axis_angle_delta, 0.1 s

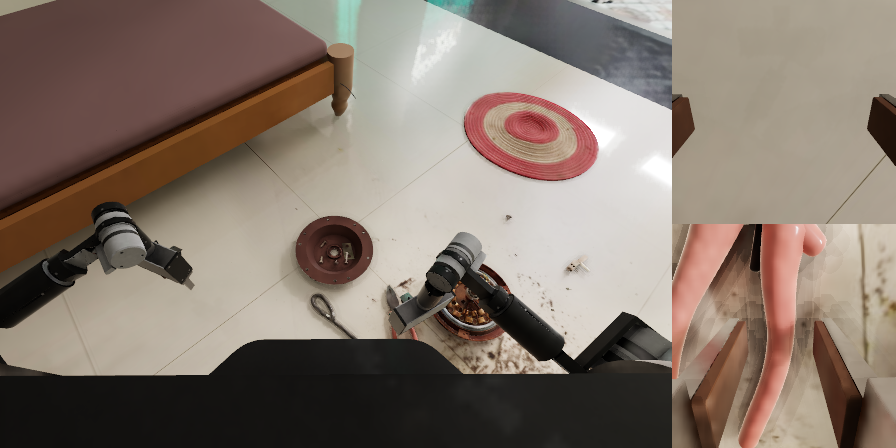R 371 -197 27, 0 0 -100, 48 -88 0, 28. L 463 411 101, -1 0 -100, -39 -92 0, 73. Base. Camera 136 1 878, 54 0 -84, 0 -100 0

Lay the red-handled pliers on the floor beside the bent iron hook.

right position: 0.2 -0.2 2.9; rotation: -0.53 0.85 -0.03 0.2; gripper: 3.1
left position: 0.0 0.0 0.0; gripper: 7.4
base: 0.0 0.0 0.0
